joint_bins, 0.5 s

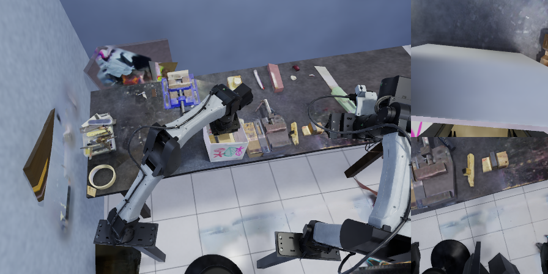R joints -13 77 99 -85 -7 -10, 275 -350 311, 48 3 -88, 0 -100 -3, 98. L joints -43 137 134 -81 -7 -58, 373 -7 105, 16 1 -99, 27 -96 4, 42. Camera -142 26 927, 51 3 -86, 7 -100 0

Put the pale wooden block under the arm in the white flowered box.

128 128 128 128 128 128 255 126 130 122 134 124 122 0
